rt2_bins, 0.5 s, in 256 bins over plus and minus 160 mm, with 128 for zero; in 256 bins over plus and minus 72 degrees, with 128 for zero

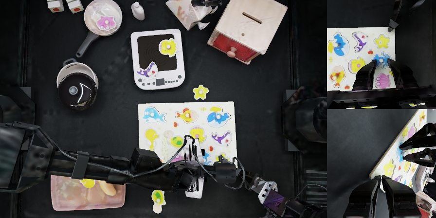R -152 -228 24, 39 63 -67, 36 57 74, 0. L -127 -129 22, 1 -51 -86, -100 -5 2, 30. Camera -12 3 677, 7 -2 -100, 1 -100 2

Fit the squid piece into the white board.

0 128 128 129 128 128 128 255 153 131 153 137 123 111 101
